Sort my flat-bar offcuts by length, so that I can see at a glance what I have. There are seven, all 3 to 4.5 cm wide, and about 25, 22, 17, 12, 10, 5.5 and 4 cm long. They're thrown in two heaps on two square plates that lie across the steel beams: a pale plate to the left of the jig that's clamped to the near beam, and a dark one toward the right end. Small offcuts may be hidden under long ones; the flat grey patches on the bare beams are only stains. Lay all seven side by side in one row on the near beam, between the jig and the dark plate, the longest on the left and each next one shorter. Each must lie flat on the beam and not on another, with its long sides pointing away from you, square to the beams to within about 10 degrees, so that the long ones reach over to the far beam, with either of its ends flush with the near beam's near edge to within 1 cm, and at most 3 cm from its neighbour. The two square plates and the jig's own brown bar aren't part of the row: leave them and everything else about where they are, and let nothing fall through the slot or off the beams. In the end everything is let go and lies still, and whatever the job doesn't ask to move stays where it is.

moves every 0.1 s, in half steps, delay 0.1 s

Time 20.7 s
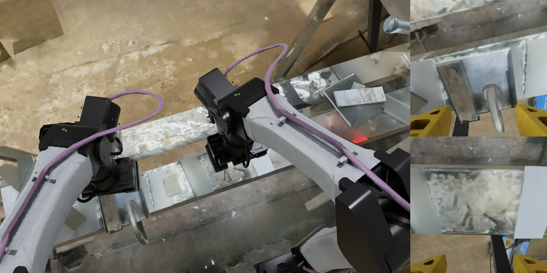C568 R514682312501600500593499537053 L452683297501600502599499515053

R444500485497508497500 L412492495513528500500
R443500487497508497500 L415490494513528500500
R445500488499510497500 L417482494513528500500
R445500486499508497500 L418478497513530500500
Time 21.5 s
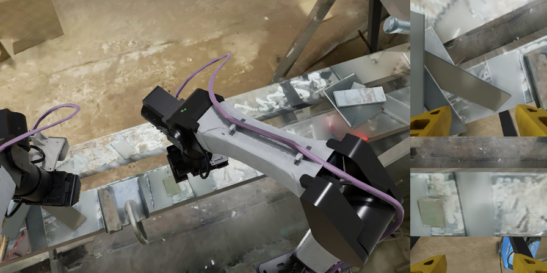C568 R495682306501600500593499536053 L424681293502600508600499495053

R445508486497508497500 L419466500513528499500
R447508487499506497500 L424470497511530500500
R463508490499506497500 L447480499507524498500
R471510493499506497500 L456490498505522498500
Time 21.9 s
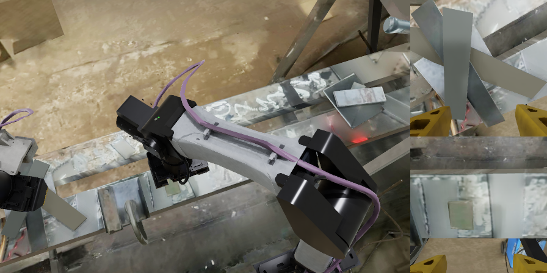C568 R485683303501600499594499535053 L408675292501599514599501484053

R473512498499506497500 L462496499502520494500
R470514500 L460494500504516495500
R473516498 L461494500504514495500
R480520501 L478504502504510495500
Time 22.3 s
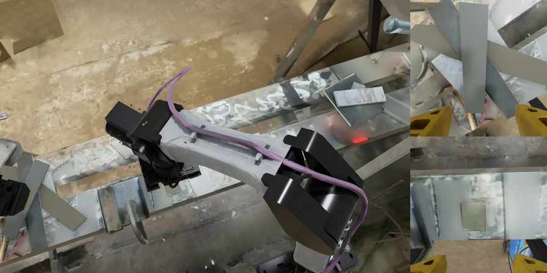C568 R483684302502600499594499533053 L403674291503599514597501477053

R486520503 L490514505504508495500
R489524507 L498522506501504496500
R494526504 L500526504
R497532503 L499532504
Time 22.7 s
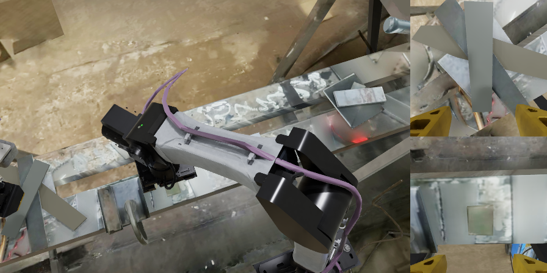C568 R481686302500600499595500532053 L401674291503599515597501474053

R502534501 L499534504
R503532499 L498528506
R503526499 L497522507
R503520499 L497516507
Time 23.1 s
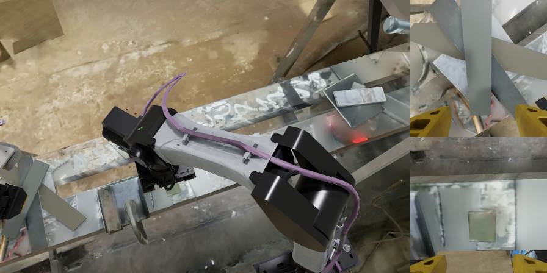C568 R480688302500600500595500532053 L402677290504599514597500474053

R503518499 L498514506
R505518498 L498514506
R505516498 L499514504
R505512498 L499514504
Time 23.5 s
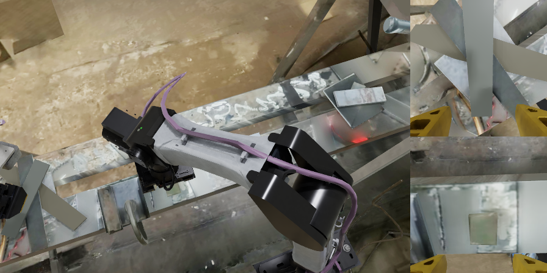C568 R480689302500600499595500532053 L401677291504599515597500474053

R503512499 L499514504
R504512500 L499514504
R504512500 L499514504
R504512500 L499514504
R504510500 L499508502
R504510500
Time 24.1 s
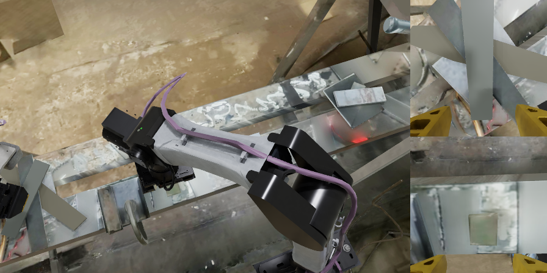C568 R480689302500600500595500532053 L401678291505599515596499474053

R504510500
R504510500
R504510500
R504510500
R503506499
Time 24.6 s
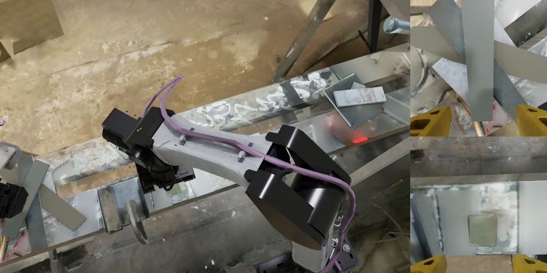C568 R480690302501600499595499532053 L401679291505599515596499474053

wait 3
R503504499 L500506500
R503508499 L500512500
R503510499 L500514500
R503510499 L499516502
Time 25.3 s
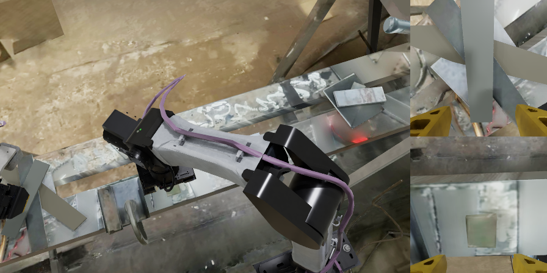C568 R481691302502600499595499532053 L402680291505599515597499474053

R501510498502502501500 L497518501
R500508500 L497518503
R500508500 L497518503
R499508502 L497518503
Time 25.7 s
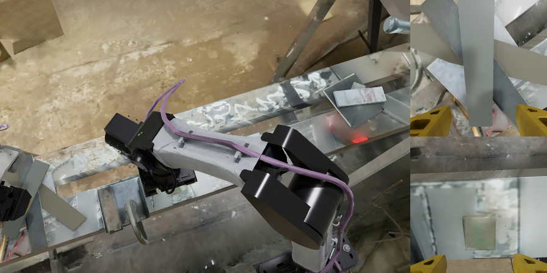C568 R481693301502600498595498532053 L402682291505599515597499474053

R499508502502502501500 L497516503
R499508502 L497518501
R497508501 L497518503
R500508500 L499518504
